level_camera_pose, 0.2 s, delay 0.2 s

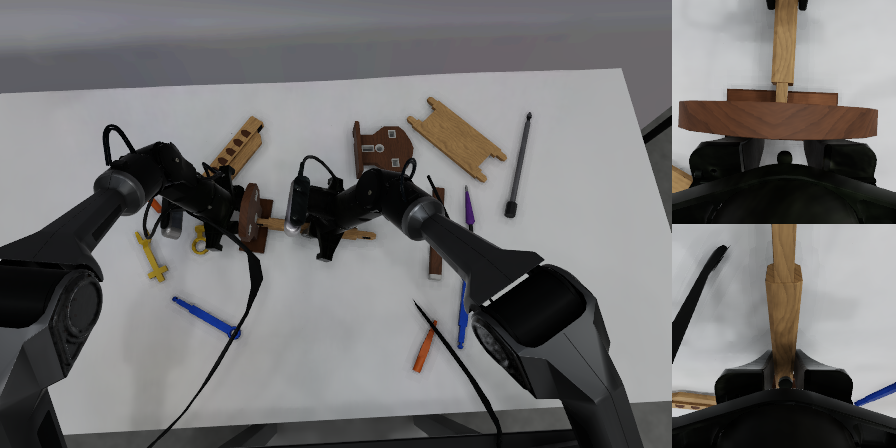R -47 743 238, -51 86 5, -13 -3 -99, 18. L -168 743 251, 36 93 -2, -8 1 -100, 34. Camera 774, 0 95 31, 100 0 0
R488686310449586505487497401018 L458686313536593498492501400034

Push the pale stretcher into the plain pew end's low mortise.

R488686309449586504487497401003 L458686312535594498492501400034
